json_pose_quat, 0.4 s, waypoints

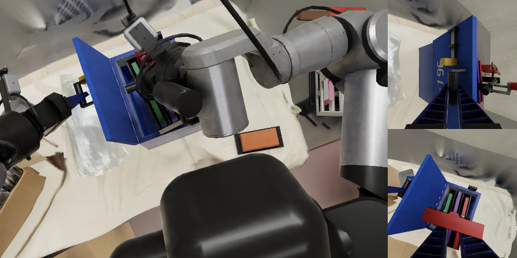R 390 11 361, 53 29 -80, 46 -89 -2, 19. L 399 174 275, 46 -63 -62, 5 -68 73, 16. Camera 125 9 1110, 16 -5 -99, -30 -95 0
{"right": {"position": [0.390, 0.011, 0.361], "rotation": [0.086, -0.922, -0.220, -0.306], "gripper": 0.019}, "left": {"position": [0.399, 0.174, 0.275], "rotation": [0.384, 0.892, 0.119, 0.209], "gripper": 0.016}}

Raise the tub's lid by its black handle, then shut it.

{"right": {"position": [0.403, 0.012, 0.363], "rotation": [0.073, -0.929, -0.188, -0.311], "gripper": 0.000}, "left": {"position": [0.398, 0.173, 0.276], "rotation": [0.380, 0.894, 0.119, 0.206], "gripper": 0.000}}
